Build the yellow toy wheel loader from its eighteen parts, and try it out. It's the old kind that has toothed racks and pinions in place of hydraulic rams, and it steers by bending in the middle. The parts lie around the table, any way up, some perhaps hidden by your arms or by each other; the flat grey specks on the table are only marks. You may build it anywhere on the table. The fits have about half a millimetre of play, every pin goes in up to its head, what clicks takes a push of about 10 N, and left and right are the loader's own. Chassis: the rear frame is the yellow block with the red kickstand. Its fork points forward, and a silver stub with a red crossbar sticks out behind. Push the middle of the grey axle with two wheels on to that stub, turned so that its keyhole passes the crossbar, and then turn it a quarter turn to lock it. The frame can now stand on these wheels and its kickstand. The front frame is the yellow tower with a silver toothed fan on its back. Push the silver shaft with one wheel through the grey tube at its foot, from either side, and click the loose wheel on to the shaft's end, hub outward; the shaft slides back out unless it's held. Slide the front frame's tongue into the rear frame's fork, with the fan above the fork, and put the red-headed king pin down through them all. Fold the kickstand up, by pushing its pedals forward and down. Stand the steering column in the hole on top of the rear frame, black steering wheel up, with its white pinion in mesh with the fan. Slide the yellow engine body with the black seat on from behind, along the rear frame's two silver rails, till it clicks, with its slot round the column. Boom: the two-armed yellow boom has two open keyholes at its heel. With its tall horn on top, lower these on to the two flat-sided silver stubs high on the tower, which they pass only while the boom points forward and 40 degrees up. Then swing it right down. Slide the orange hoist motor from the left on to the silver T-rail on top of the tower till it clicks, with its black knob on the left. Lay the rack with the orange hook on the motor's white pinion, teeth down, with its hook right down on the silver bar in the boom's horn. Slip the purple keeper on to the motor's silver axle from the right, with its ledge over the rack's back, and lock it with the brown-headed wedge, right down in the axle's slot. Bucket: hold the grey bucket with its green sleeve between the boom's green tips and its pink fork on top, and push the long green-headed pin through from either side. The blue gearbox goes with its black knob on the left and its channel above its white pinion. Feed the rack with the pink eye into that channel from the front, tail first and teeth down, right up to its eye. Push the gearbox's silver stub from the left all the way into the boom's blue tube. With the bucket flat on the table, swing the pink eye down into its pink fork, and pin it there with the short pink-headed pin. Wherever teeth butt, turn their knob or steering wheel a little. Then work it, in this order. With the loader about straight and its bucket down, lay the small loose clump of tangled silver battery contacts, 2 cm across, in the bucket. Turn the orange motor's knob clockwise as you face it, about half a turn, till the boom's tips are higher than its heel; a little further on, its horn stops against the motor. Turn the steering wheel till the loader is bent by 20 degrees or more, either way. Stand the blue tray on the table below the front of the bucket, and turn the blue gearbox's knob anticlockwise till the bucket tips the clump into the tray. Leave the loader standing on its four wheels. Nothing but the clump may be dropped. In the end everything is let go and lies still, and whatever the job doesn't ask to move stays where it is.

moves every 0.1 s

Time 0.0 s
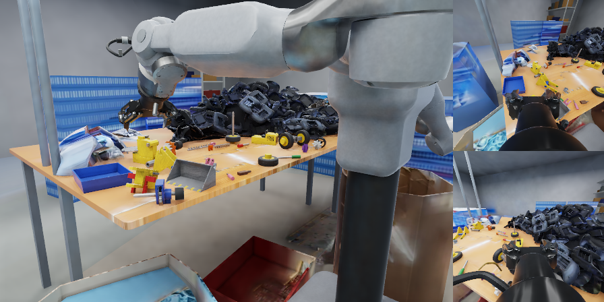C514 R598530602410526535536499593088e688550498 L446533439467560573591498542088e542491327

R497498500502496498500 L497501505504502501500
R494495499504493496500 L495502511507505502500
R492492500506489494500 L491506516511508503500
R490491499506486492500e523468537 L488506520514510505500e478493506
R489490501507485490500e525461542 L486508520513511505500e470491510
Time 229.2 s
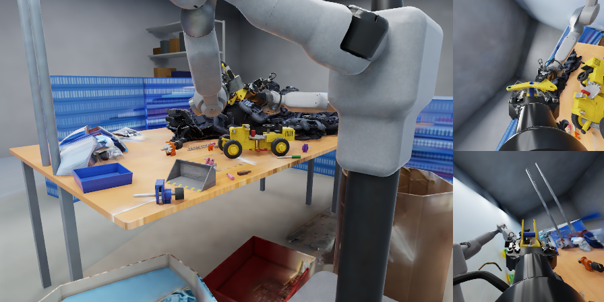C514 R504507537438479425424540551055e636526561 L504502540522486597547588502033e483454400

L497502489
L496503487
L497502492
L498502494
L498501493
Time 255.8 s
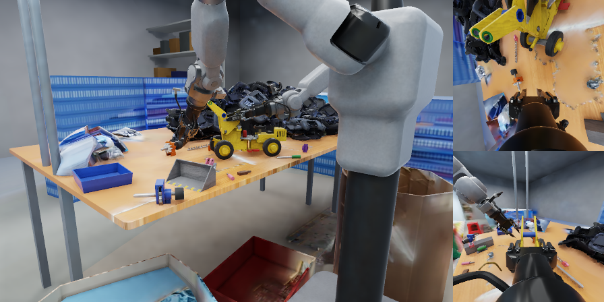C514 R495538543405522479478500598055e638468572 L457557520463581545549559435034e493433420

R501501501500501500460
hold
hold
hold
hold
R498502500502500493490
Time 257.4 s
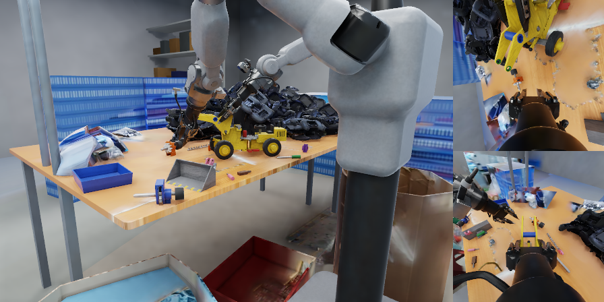C514 R489542542434574485479500598055e620446564 L457557520463581545549559435034e493433420

R497507500504500484490
R498505501503500490490
R500503501501500496490
R502503501
R502502501
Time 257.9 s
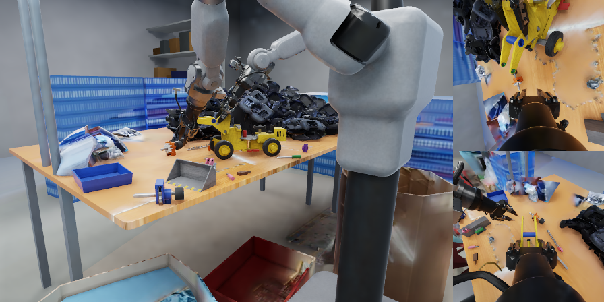C514 R488543542443581487479500598055e612443561 L457557520463581545549559435034e493433420

R502502501
R501503501
R501503501
R502502501
R502502501
R502503500
R502503500
R502502501
R502502501
R502503500
R502503501
R502502501
R502502500
R502503500
R502503501
R502502501
R502502500
R502503501
R502503501
R502502500
R502502500
R498509499500500499509
R494515498
R497514499
R499512500e489494493
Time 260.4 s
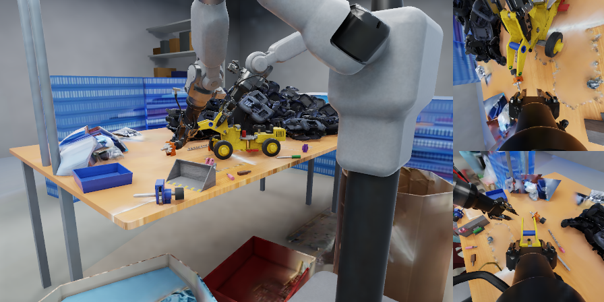C514 R486546541443581487479501598055e610444561 L457557520463581545549559435034e493433420

R498512500e488493492
R499513500
R500507500
R500506500
R501507500
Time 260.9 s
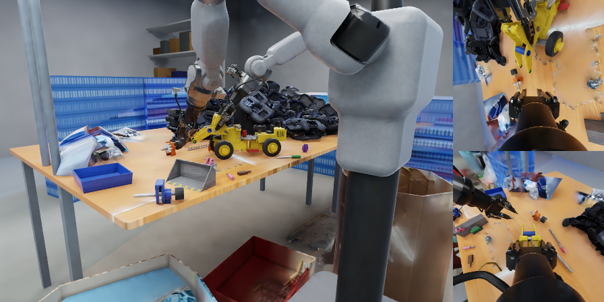C514 R485550541443581487479500598055e606443559 L457557520463581545549559435034e493433420

R501510500e493497496
R502510500e493496495
R502509501
R501505500
R501503500
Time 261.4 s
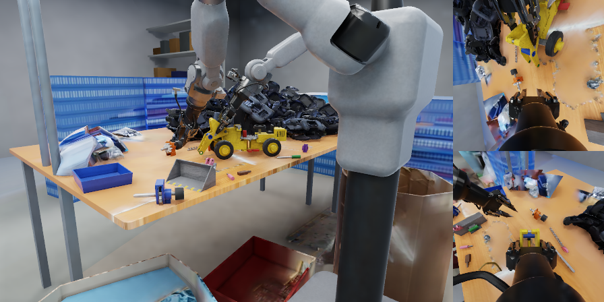C514 R486553541443581487479500598055e605443558 L457557520463581545549559435034e493433420

hold
hold
hold
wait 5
R501501500501500500517
R501501500501500500517
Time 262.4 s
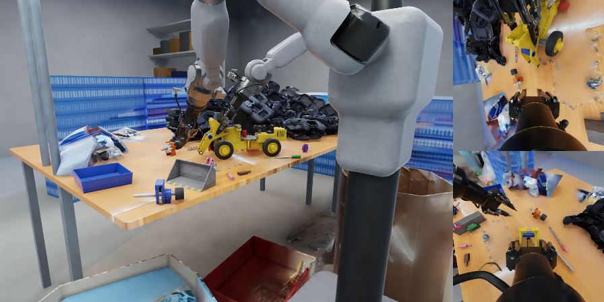C514 R486554542444582488479499598063e604443558 L457557520463581545549559435034e493433420

R499499498500500501512
R499498498
R499498498
R499498498
R498497498
R498497498
R498497498
R498498498
R498497498
R499498498
R499498498
R499498498
R499498499
R498498499
R499498499
R499498499
R499498499
R499498499
R499498499
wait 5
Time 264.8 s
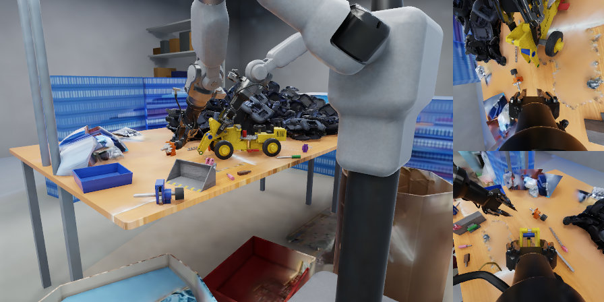C514 R486554542443581488479499598071e605443558 L457557520463581545549559435034e493433419

R502497500 L504493490499499498487
R505493501 L508486480498498495487
R506491501500499499500 L512483473497498493490
R507491501 L513485470497497492500
R508490503 L513486468497497492500
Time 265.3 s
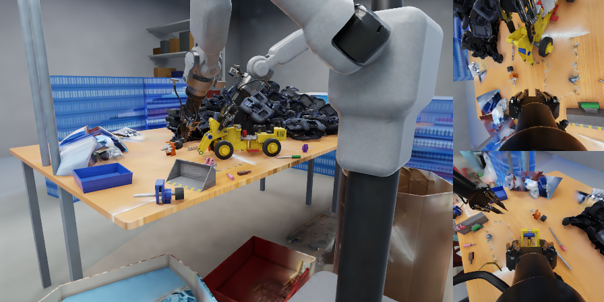C514 R488549542443582487478500598071e607440558 L461551508470587540557550435021e496428409

R506495503 L509491480498498495500
R505495502e501490494 L509493479498498495500
R506493501e502487493 L513495471497498493500
R506490501 L514494466497497492500
R505495501 L509496479499498495500
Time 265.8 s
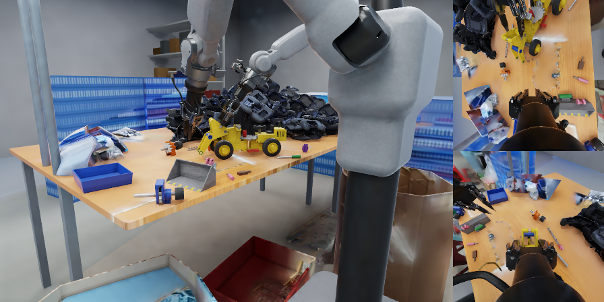C514 R490545542443581487478500598071e610436556 L466548495478591535565540435021e500425397

R505494502 L509497479499499496500
R505491502 L513499470497498494500
R504489502 L514499467497497493500
R503494501e499490493 L514500467497498493500
Re496491492 L515501466497498493500
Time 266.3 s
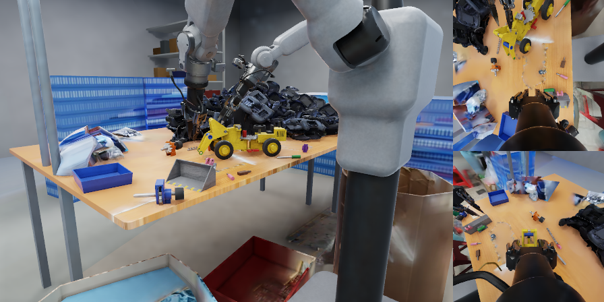C514 R492541543443581487478500598071e612433555 L472548480487595530571530436021e504425386

R501502501 L512501472498498495500
R501502500 L512503473498498495500
L514505469498498493500
L512505474498498495500e506508478
Re495495494 L511506474498498495500
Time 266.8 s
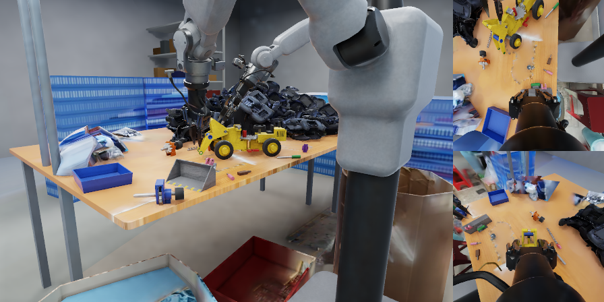C514 R492541543444582487478500598071e612432554 L477550466496596526576520438021e508427375

Re494494493 L514509471497498493500
L510507478498498495500
R501502501 L510509479498498495500
L513512475498498494500
L510511479498498495500
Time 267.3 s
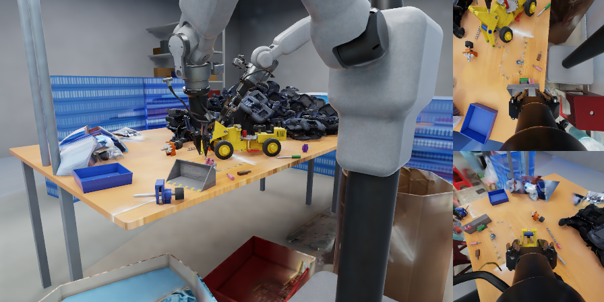C514 R492541543444582488478500598071e611430552 L482554454504597523580510441021e510429368

L508511485498499495500
L508513487498499495500
Re496496496 L506514486498498495500
Re496496495 L506511489498498496500
L503510494
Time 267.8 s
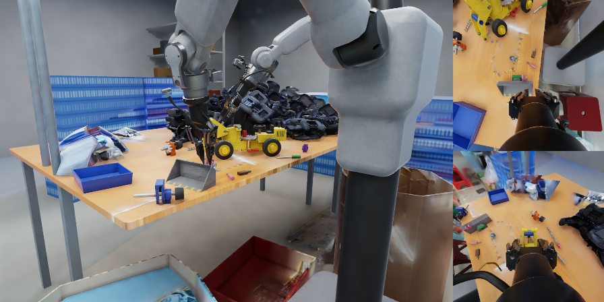C514 R492542543444582488478500598071e610429551 L485560448511597520582503442021e509431367

L503510498
L502510499499500499500
L502508500
L501507501499500499500
L502507501
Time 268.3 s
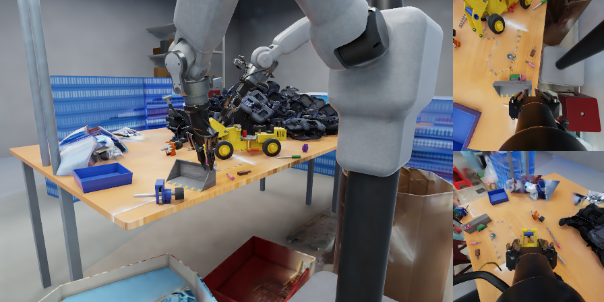C514 R492542543444582488478500598071e610429551 L486564448512597519582501443021e506433369

L501507501e495507499
L501504500e497506498
hold
hold
hold
L501505501501500499500
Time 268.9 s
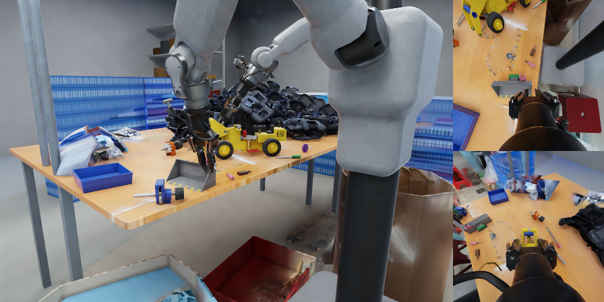C514 R492542543444582488478500598071e610429551 L487566448513597519582501443021e505435368

L501511502501500498500
L501509501
L500507501
L500507502
L501508502
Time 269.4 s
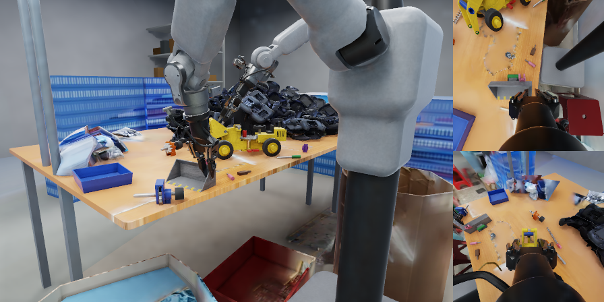C514 R492542543444582488478500598071e610429551 L487570449514597520582500443021e502437369

L502508502
L501508502
L501508501
L501506501
L501503501500500500479
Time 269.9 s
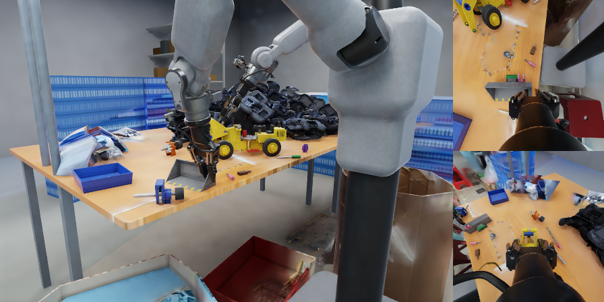C514 R492542543444582488478500598071e610429551 L488573450514597520582500443017e500439370

L500501501501500500479
L500501500501500500488
hold
hold
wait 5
R496494500500498499500 L500496500
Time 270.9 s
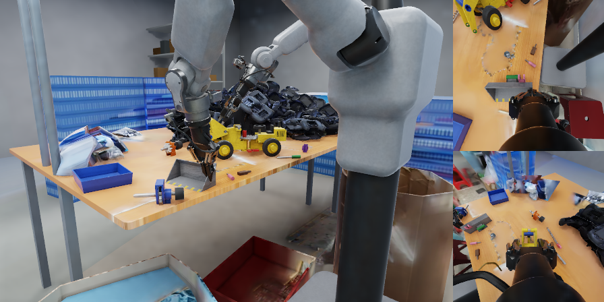C514 R492542542444582487477500597071e609429551 L487573450514597520582500443003e501439370

R492489499501495498500 L500491500
R484481503503492498500 L498479505
R479476503503490497500 L496469510
R479479506505490498500 L489473521500504501498
R482484509506490500500 L483481530500507501498
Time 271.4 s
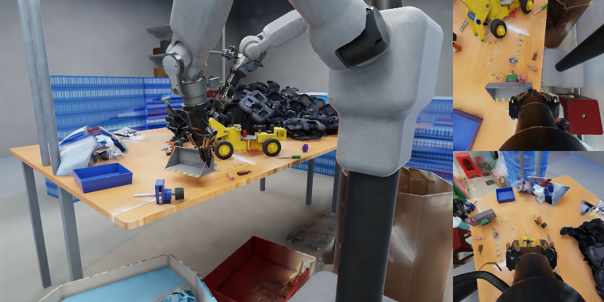C514 R485533542451586483461497592071e602427546 L485563455515597520580499440003e502435373

R487489507506490500500 L484486532500508500498
R488492509506491500500 L484489533500510501498
R488493509507491500500e490507500 L483490534501511501498
R488494510507491500500e491509503 L483491534501511500498e486501534
R491495505503494500500 L488495522500507500498
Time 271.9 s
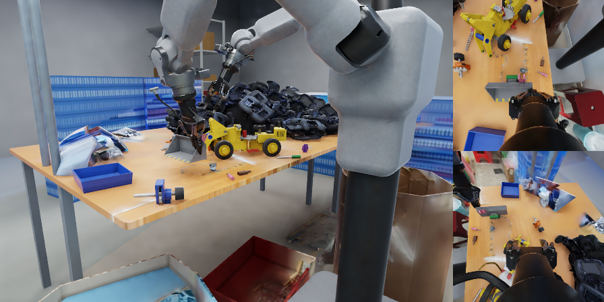C514 R480530545455588484446487583071e597429544 L478558470519597517569500427003e496433389

R491497506504494501500 L488495523500507501498
R490498508506492501500 L487494528500510501498
R489499510507491501500 L483492536501512501498
R492499508505495501500e498511508 L488495523500507500498
R492500509506495501500e499513510 L488496523500507501498
